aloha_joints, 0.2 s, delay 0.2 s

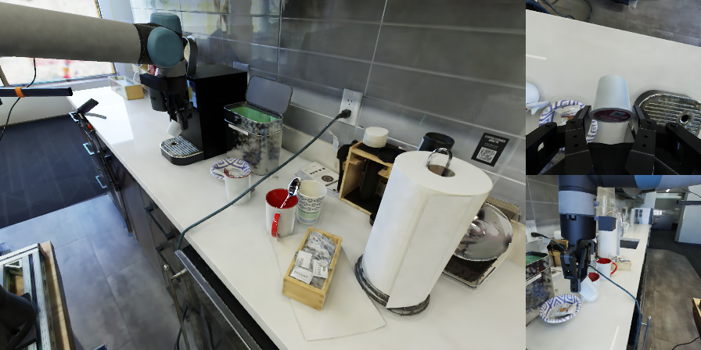R joints -175 -77 87 -100 -85 175, 566 206 224, 1 9 -100, -18 98 8, 46. Camera 228 -579 545, 57 63 -54, 75 -66 2
[-3.052, -1.351, 1.516, -1.749, -1.485, 3.049, 0.55]

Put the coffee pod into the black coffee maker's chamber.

[-2.925, -1.446, 1.548, -2.109, -1.469, 3.063, 0.08]
